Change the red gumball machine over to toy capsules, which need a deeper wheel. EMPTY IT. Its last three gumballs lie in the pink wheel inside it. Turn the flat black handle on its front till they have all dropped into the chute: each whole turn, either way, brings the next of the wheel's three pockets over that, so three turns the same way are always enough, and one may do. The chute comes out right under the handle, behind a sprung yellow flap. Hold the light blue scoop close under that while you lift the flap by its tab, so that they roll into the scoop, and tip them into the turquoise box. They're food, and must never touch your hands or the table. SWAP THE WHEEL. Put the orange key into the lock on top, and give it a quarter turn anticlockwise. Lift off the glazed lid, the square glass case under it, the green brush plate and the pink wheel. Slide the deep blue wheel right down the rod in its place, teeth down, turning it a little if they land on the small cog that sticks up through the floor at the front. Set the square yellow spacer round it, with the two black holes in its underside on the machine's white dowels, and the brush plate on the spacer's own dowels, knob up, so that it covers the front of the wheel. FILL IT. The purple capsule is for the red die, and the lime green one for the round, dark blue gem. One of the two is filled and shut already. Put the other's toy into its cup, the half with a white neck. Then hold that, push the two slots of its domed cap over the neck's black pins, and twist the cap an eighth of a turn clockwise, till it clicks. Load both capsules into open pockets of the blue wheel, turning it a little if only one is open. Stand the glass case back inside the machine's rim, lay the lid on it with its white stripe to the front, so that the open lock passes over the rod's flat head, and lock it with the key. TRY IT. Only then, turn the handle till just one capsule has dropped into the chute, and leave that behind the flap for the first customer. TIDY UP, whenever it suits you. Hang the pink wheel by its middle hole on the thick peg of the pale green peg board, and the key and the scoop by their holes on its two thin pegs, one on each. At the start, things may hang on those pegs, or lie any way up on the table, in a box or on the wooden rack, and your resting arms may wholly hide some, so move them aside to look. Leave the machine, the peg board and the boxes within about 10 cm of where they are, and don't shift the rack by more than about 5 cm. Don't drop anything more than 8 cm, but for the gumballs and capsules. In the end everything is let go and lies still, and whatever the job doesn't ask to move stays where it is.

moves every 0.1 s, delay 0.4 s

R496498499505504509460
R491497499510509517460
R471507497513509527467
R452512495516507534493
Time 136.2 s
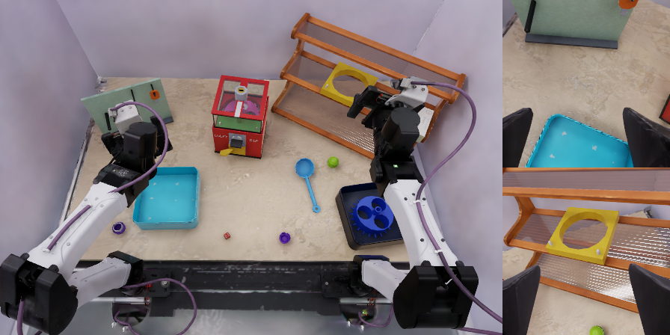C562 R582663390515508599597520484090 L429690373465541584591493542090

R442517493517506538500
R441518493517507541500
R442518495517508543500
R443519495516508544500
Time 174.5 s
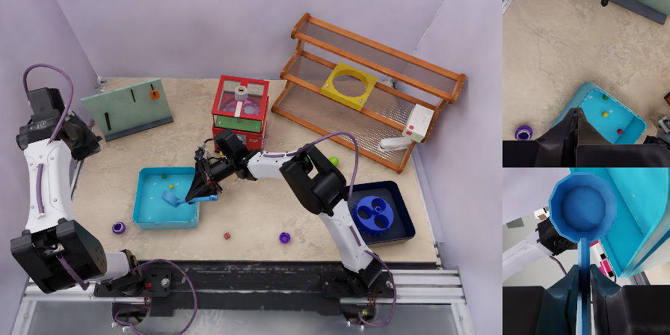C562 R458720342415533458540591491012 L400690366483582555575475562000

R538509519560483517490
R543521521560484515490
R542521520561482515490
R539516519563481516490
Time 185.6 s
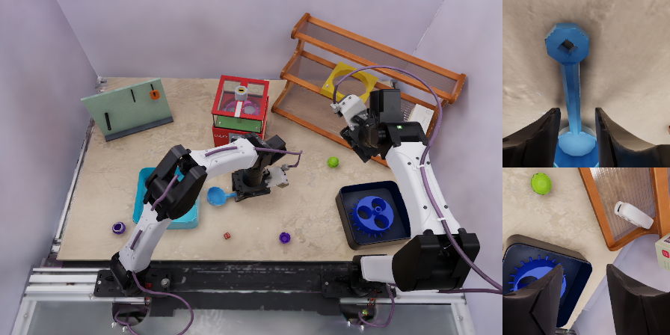C562 R582690371504582557573459554044 L494742355493600499525501403035

L500500499499500500465
L500501499499500500465
L500500499499500500478
L500500499499500500490
L500500499499500500490
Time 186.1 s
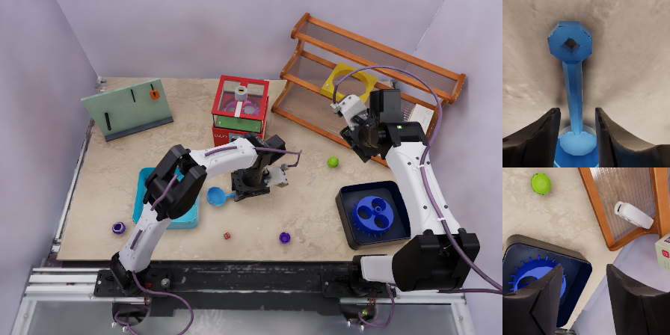C562 R582690371504582557573459554044 L494742355493600499524501403029

L500500500500500500490
L497493496498500502490
L493486493496500503490
L492470493497500504490
L494456496499499503490
L496437510508494496490
L496423522517489491490
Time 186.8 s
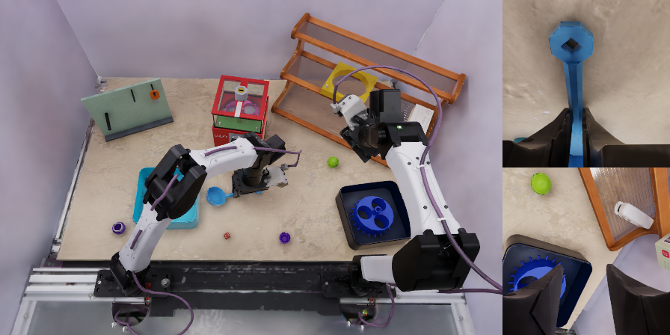C562 R582690371504582557573459554044 L494741355492600498524500403011

L483417533526482486490
L473416542533476482490
L460425546537470480490
L452436549540466479490
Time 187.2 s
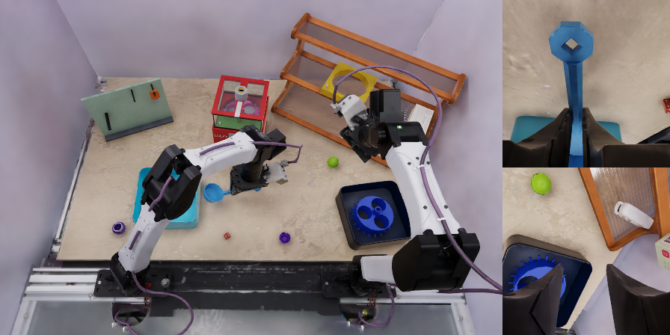C562 R582690371504582557573459554044 L492731355492600498525500403011

L450448552542464477490
L450453556544463475490
L450457559547463473490
L450456562550463472490
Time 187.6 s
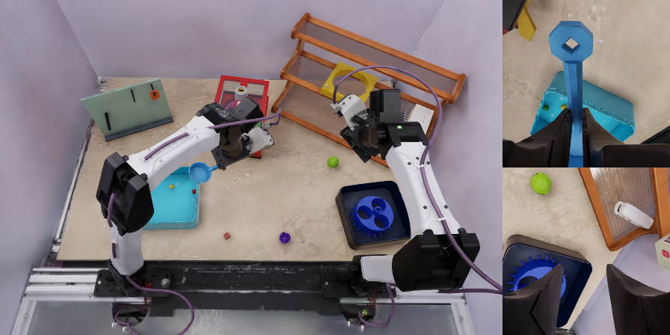C562 R582690371504582557573459554044 L479702366507594532551524417011

L449460561552463471490
L447461560553463470490
L447468556553465471490
L446472553552466472490
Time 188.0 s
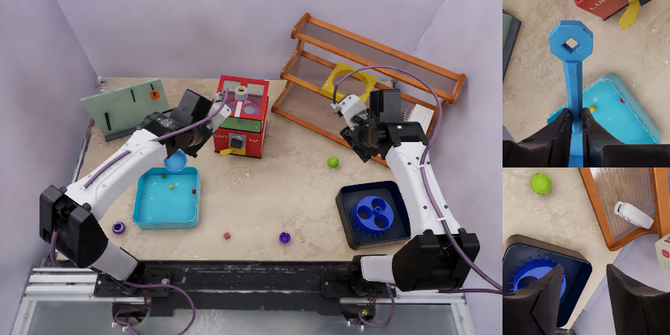C562 R582690371504582557573459554044 L459693376506574567580536453011

L451479547550469474490
L453483542549472475490
L460496537545476478490
L463509531541478480490
